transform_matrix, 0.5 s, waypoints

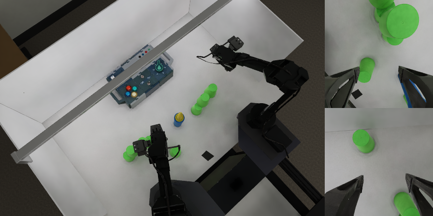R 332 -366 164, -3 -40 -91, -100 6 1, 69. L 215 166 168, 0 -1 -100, 90 -44 0, 69. Camera 120 227 1275, 19 -16 -97, -64 -77 0
right matrix: -0.046 -0.998 -0.035 0.332 -0.913 0.056 -0.404 -0.366 0.406 0.013 -0.914 0.164; gripper: 0.069
left matrix: 0.436 0.900 -0.002 0.215 0.900 -0.436 -0.006 0.166 -0.006 0.001 -1.000 0.168; gripper: 0.069

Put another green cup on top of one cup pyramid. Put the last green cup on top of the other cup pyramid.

right matrix: -0.199 -0.967 -0.161 0.381 -0.743 0.256 -0.618 -0.458 0.639 -0.004 -0.769 0.116
left matrix: 0.696 0.718 0.005 0.172 0.718 -0.695 -0.013 0.148 -0.006 0.012 -1.000 0.115; gripper: 0.070
